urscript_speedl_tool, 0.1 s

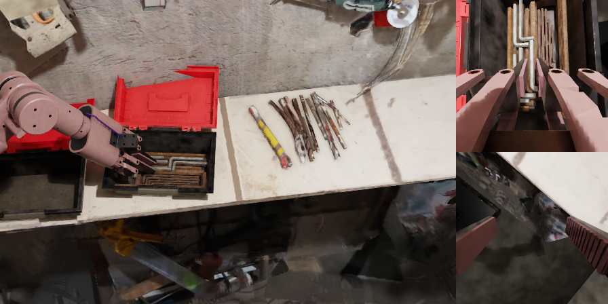R 452 759 384, 0 97 26, 72 -18 67, 81. L -161 867 484, 47 88 11, -4 14 -99, 11. Camera 905, 0 86 51, 100 0 0

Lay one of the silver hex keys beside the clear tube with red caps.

speedl(in_tool([0.000, 0.000, 0.000, 0.00, 0.00, 0.00]), a=5) # right
rq_move(0) # right
speedl(in_tool([-0.004, 0.011, 0.011, 0.00, 0.00, 0.00]), a=5) # left
rq_move(221) # left
